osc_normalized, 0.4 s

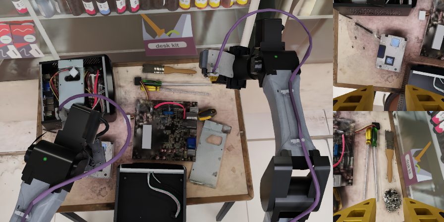R 480 -111 156, 29 63 -73, 94 -4 33, 23. L 246 179 199, 31 6 -95, 20 -98 0, 28. Camera 55 -9 1053, 33 1 -95, 4 -100 0

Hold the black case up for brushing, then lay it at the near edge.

done
